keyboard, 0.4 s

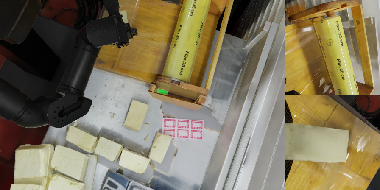R -76 1153 455, 1 95 31, 97 -9 24, 53. L -8 979 627, 62 59 -51, -62 -1 -78, 95. Camera 1235, 0 98 18, 100 0 0

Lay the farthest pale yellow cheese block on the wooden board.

R> d1 f6 x40
